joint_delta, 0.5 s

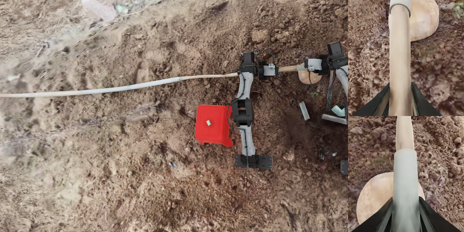R joints 14 142 120 -45 -39 -74, 513 -27 91, 13 68 -72, 98 3 21, 30. L joints 1 139 109 -46 46 89, 508 154 78, 18 -72 -67, -97 -4 -22, 24. Camera 23 -21 1811, 12 40 -91, 6 -91 -40

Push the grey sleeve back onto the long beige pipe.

R498507490512505502470 L497515512490508500476
